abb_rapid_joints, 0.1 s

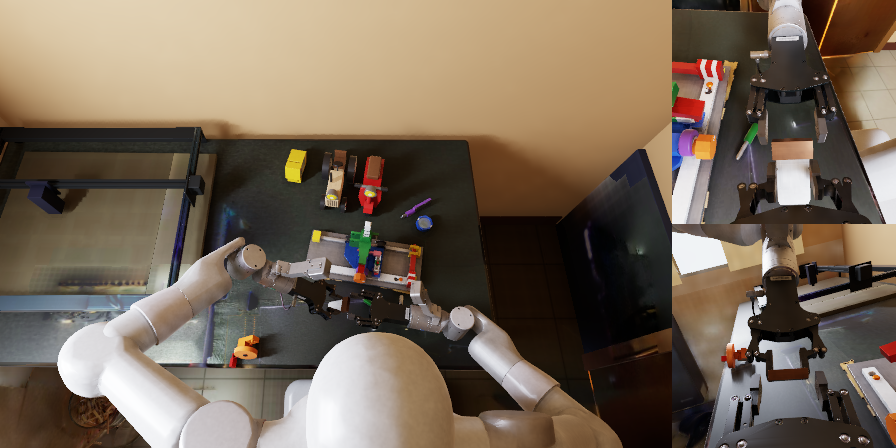R joints 8 43 -49 -90 48 -20 48, 312 6 108, 16 99 5, 97 -15 -18, 50. L joints -68 53 98 -94 -52 5 -53, 320 57 102, -22 -79 -58, -97 13 18, 31. Camera 36 52 1191, 42 0 -91, 0 -100 0
T_ROB_R: MoveAbsJ [7.9,42.8,-48.9,-89.8,47.8,-19.6,47.5], vmax, fine, tool0;
T_ROB_R: g_MoveTo 50.2;
T_ROB_L: MoveAbsJ [-68.1,53.1,98.0,-94.2,-51.9,5.4,-53.1], vmax, fine, tool0;
T_ROB_L: g_MoveTo 31.1;

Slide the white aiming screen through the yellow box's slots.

T_ROB_R: MoveAbsJ [8.4,41.9,-49.3,-89.8,47.3,-18.9,46.7], vmax, fine, tool0;
T_ROB_R: g_MoveTo 49.9;
T_ROB_L: g_MoveTo 0.0;
